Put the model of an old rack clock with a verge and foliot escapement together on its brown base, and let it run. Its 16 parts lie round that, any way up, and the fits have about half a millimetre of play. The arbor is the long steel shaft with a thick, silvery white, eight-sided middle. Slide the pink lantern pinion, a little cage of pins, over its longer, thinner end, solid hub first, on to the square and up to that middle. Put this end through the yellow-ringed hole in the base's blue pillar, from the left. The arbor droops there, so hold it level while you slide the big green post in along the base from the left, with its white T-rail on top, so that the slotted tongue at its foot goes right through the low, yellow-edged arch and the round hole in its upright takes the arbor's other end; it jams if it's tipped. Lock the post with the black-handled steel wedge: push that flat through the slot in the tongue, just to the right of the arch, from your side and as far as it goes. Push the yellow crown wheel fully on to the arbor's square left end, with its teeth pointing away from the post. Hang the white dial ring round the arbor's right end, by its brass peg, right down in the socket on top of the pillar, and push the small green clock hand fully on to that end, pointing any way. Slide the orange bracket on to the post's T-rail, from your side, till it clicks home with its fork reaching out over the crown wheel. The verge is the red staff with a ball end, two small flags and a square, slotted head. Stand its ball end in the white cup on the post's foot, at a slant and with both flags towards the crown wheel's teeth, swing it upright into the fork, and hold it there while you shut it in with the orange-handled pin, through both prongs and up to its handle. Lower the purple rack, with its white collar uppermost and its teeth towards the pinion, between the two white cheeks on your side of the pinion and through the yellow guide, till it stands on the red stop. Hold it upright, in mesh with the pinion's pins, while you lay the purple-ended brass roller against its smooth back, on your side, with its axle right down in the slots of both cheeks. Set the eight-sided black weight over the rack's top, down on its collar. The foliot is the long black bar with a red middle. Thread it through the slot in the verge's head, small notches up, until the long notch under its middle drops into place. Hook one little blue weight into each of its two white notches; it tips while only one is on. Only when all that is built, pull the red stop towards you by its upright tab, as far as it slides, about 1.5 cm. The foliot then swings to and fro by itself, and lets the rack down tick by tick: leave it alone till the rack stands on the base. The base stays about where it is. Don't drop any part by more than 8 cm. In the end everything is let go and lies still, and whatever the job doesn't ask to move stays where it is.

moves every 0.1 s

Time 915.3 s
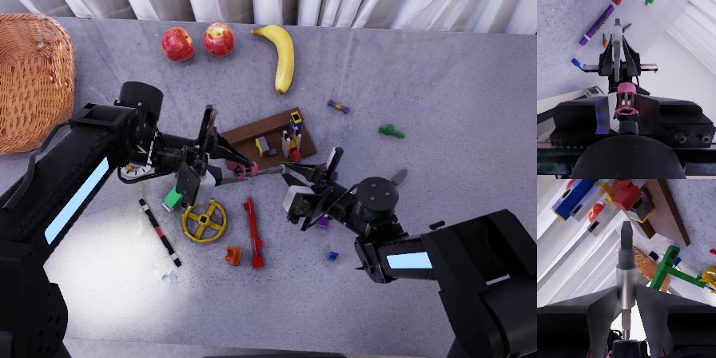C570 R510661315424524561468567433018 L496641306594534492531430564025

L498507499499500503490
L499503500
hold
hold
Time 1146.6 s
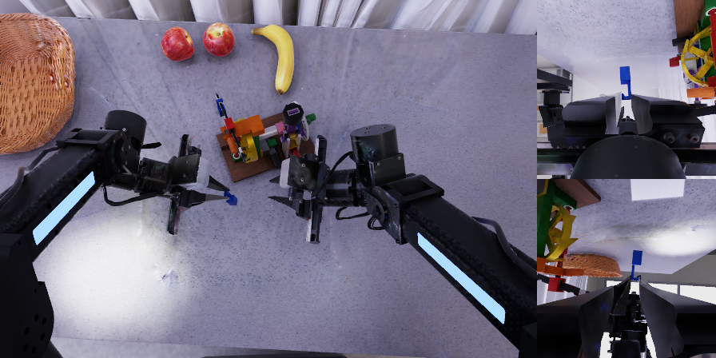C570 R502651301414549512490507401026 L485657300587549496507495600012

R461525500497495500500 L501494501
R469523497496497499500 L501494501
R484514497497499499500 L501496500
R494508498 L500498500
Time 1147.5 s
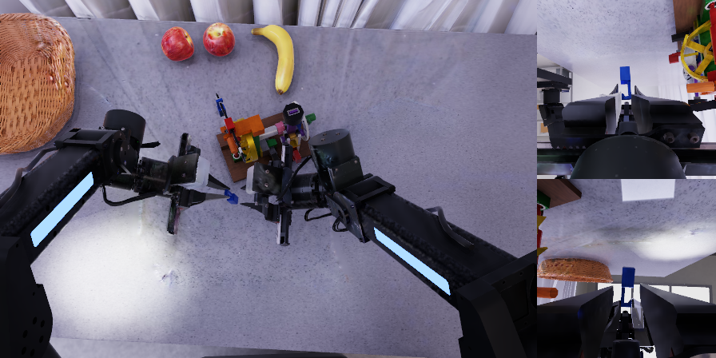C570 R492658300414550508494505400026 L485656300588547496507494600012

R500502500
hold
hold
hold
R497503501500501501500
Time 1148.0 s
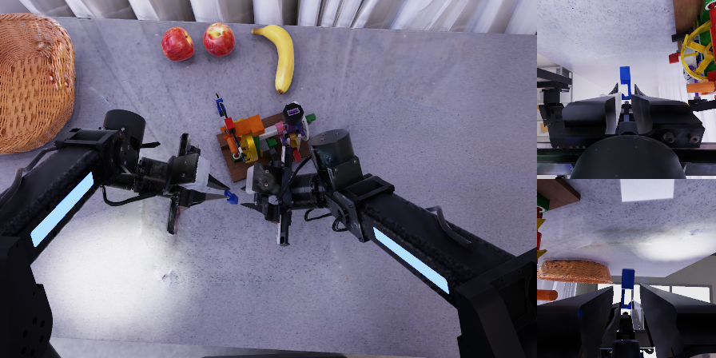C570 R492658300414550508493504400026 L485656300588547496507494600012

R494505503500502502500
R491506503
R489506502
R489505501
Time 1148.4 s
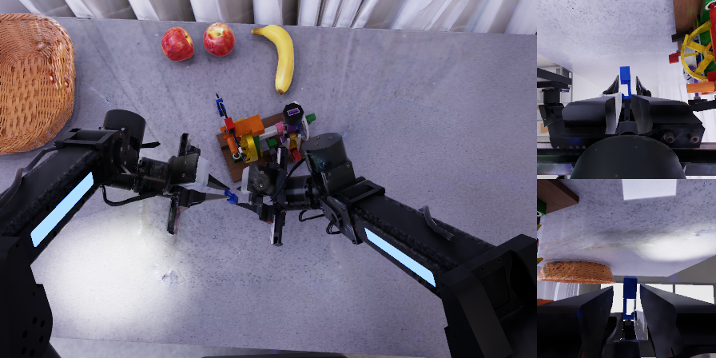C570 R489661301414550509492503400026 L485656300588547496507494600012

R490504501
R492502500500499500500
R494502499
R497501499
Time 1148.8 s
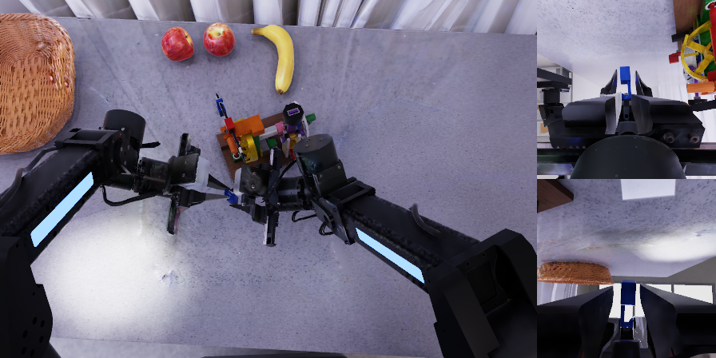C570 R486662301414550508492503400026 L485656300588547496507494600012

R499501499
hold
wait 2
R499500500500499500475
R499500500500499500475
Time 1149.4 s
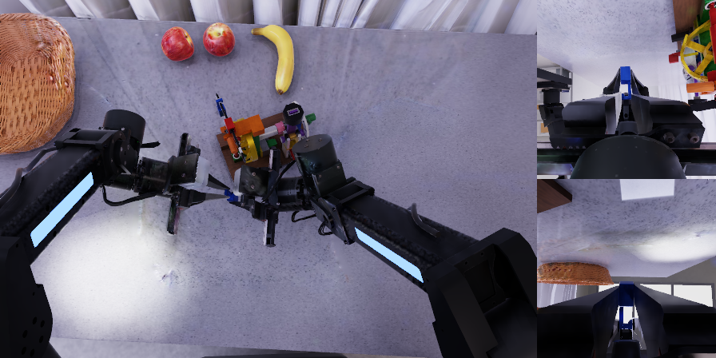C570 R486662301414550508492502400014 L485656300588547496507494600012

R499500499500499500487
R500500499500500501488
R500500499500500501488
hold
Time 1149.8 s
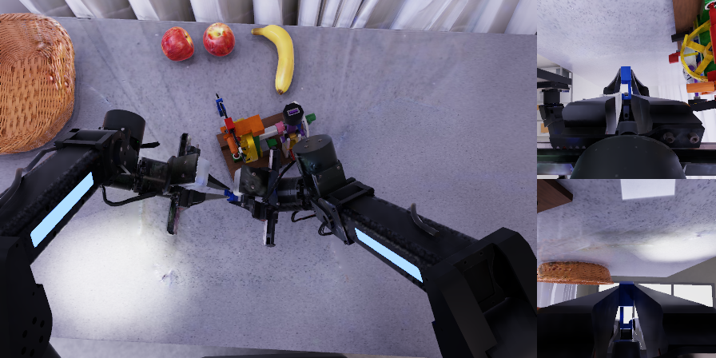C570 R486662301413549508492503400014 L485656300588547496507494600012

hold
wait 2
L500500500500500500514
L500500500500500500510
L500500500500500500508
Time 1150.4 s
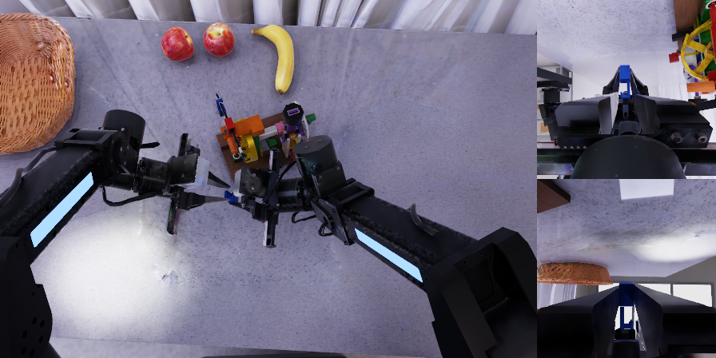C570 R486663300413549507493502400014 L485655300588547496507494600021

hold
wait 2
L487496499497499503500
L473491498495498504500
R505492509502512496490 L457485498497485510500
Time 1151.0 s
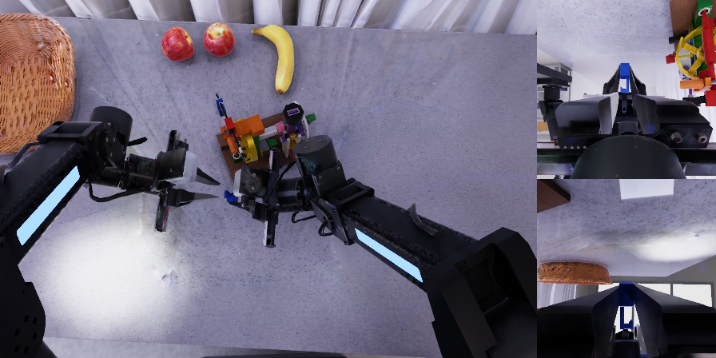C570 R486662300414550509491502400014 L479652300587549499503498600021

R511484516504524493490 L449482497499474515500
R518472520507535494490 L447479494501464515500
R522466518509539498490 L448483490500458512500
R525466517510541505490 L451489485499456507500
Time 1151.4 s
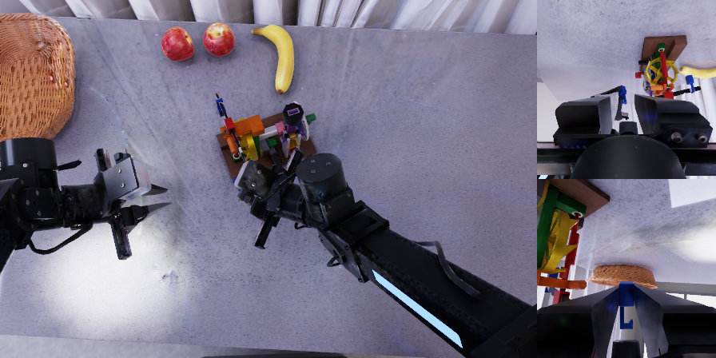C570 R493653304427552544454511412014 L459644294571562534460495592021

R528467518512543510490 L453491486502456504500
R528476518512542516490 L456494485504457500500
R528482518513540521490 L458495486507457498500
R526497514511536522490 L459497486509458494500
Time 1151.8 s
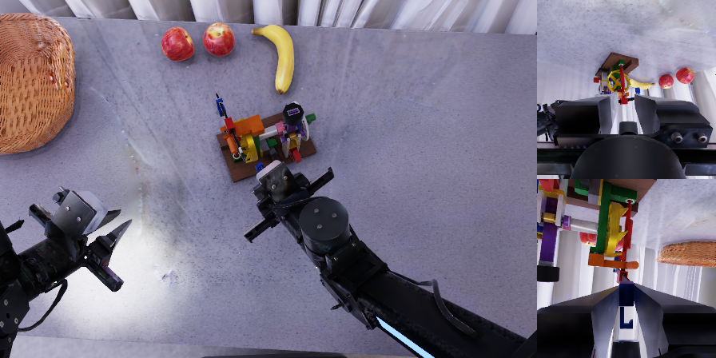C570 R502649308450534580417509445014 L444643285542559568419491558021

R525506509509533522490 L460497487511459492500
R502511516503520512490 L464499487513463491500
R481511526499509503490 L467499488514467491500
R472502527500502500490 L475502490512476493500
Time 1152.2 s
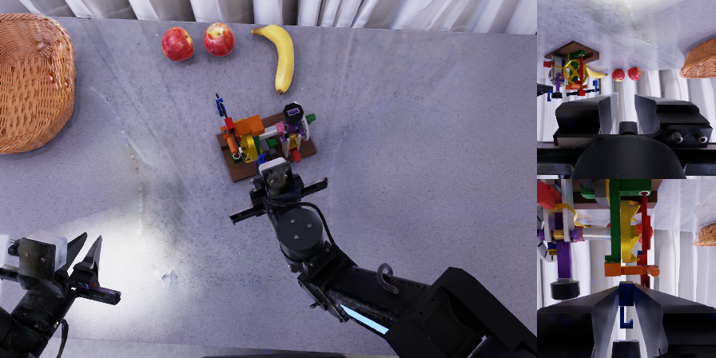C570 R499653315463526589407499462014 L433645278514546588402496518021

R476501521501500499490 L483503491509484495500
R489498513 L490501496506491498500
R498498505 L494497500504495500500
R503500501 L495495503503498502500
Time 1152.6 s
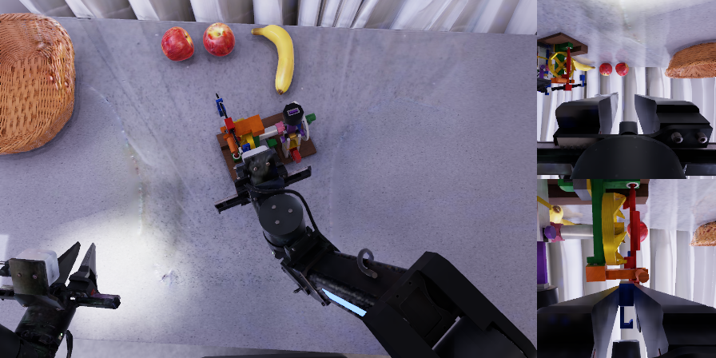C570 R494653319462525589408499461014 L431647276507541591400500508021

R503500500 L496495503502498502500
R503499501 L496495502502498502500
R502499501 L496495502502498502500
R502499501 L497496502
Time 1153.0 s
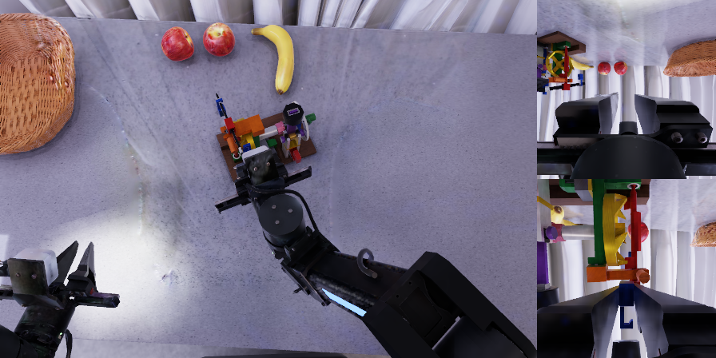C570 R494654319463525589408499462014 L430646276506540591400499507021

R502499500 L498497501
L499498501
hold
hold
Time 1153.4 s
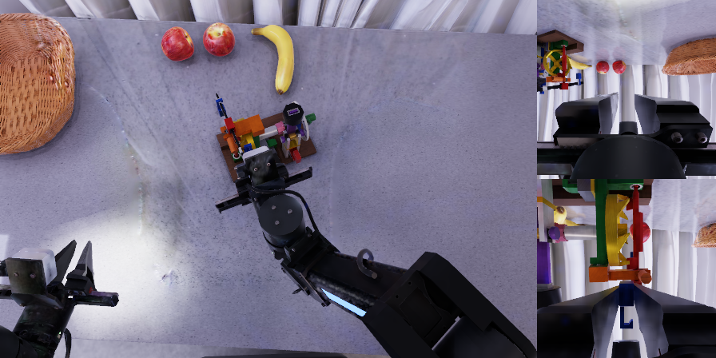C570 R494654319464525590407500463014 L429645277505540592400498506021

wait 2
R498499500
R496499499
R495498499
R495499499
R496501499
